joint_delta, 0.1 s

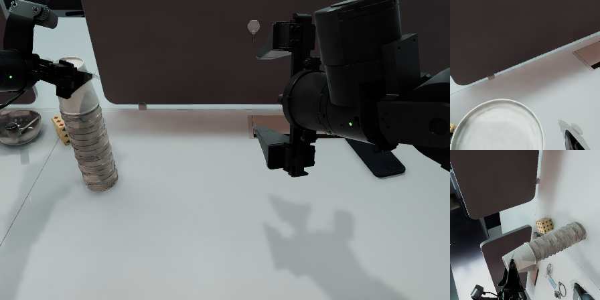R joints 42 81 87 -28 14 106, 367 -36 331, 80 42 -42, -47 1 -88, 88. L joints 7 103 100 -24 33 18, 537 276 269, 79 -44 -43, -49 -87 0, 74. Camera -34 11 583, 76 0 -65, 0 -100 0

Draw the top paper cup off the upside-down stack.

L498507500515490493476
